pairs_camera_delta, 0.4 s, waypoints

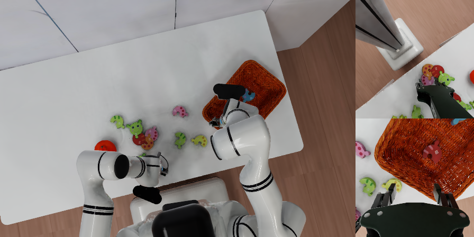R 161 24 1289, 0 13 99, 100 9 -1, 62. L -80 189 1376, 0 14 99, -92 -40 6, 54. Camera 1417, 0 -13 -99

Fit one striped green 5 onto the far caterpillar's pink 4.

R: position x=+0 y=+0 z=+0 rotation rx=-0.5 ry=-0.1 rz=+0.1 grip=+1 | L: position x=-28 y=-33 z=-23 rotation rx=+0.2 ry=-0.3 rz=+0.0 grip=-1
